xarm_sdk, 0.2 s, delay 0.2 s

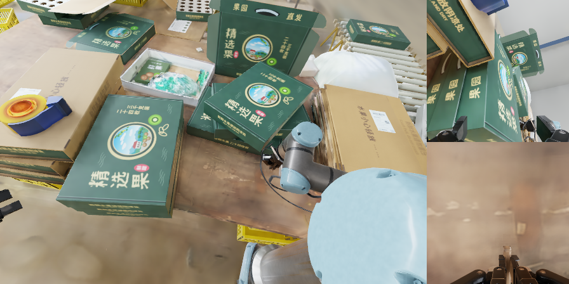R 419 -364 56, 19 -6 -98, 34 94 1, 9. L 315 418 251, 55 -79 -27, -8 -37 92, 87. Camera 77 3 767, 56 -16 -81, -16 -98 8
right.set_servo_cartesian([419.5, -364.4, 56.4, 179.6, 11.8, 159.8])
right.set_gripper_position(90)
left.set_servo_cartesian([315.0, 418.0, 251.1, 106.4, -15.6, 30.4])
left.set_gripper_position(848)

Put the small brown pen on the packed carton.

right.set_servo_cartesian([408.3, -352.1, 82.2, 179.7, 12.1, 159.7])
right.set_gripper_position(4)
left.set_servo_cartesian([314.9, 418.0, 251.2, 106.5, -15.6, 30.5])
left.set_gripper_position(850)
